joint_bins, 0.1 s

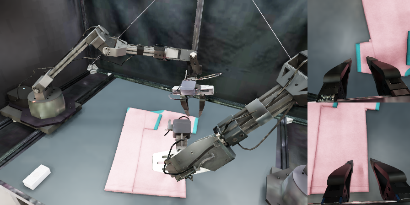R joints 30 18 28 -46 65 125, -41 -114 53, 62 20 -76, 38 -92 6, 37. L joints 28 49 -43 -22 81 114, 203 -89 69, -32 -25 -91, -17 96 -20, 33. Camera -472 -222 588, 74 34 -57, 43 -90 2

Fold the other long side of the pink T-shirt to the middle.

128 129 128 128 129 128 177 128 127 129 128 126 129 156
